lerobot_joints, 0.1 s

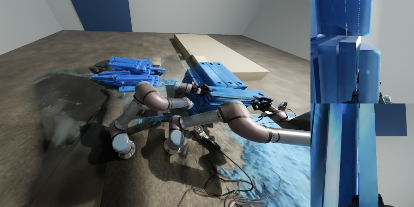R joints -14 -43 37 3 -21 -86, 222 -897 388, 99 12 -2, 2 -1 100, 26. L joints 26 -47 75 -209 -135 89, 311 -553 388, -33 -94 0, 3 -1 100, 26. Camera -203 5 893, 63 -9 -77, -9 -99 4
{"right_j1.pos": -14.1, "right_j2.pos": -42.8, "right_j3.pos": 36.8, "right_j4.pos": 2.9, "right_j5.pos": -21.2, "right_j6.pos": -85.9, "right_grip.pos": 30, "left_j1.pos": 25.8, "left_j2.pos": -46.7, "left_j3.pos": 75.2, "left_j4.pos": -208.9, "left_j5.pos": -135.0, "left_j6.pos": 88.6, "left_grip.pos": 30}

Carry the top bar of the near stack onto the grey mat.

{"right_j1.pos": -14.2, "right_j2.pos": -44.5, "right_j3.pos": 39.1, "right_j4.pos": 0.1, "right_j5.pos": -21.4, "right_j6.pos": -83.6, "right_grip.pos": 1, "left_j1.pos": 26.0, "left_j2.pos": -47.5, "left_j3.pos": 76.3, "left_j4.pos": -209.3, "left_j5.pos": -135.1, "left_j6.pos": 88.0, "left_grip.pos": 0}
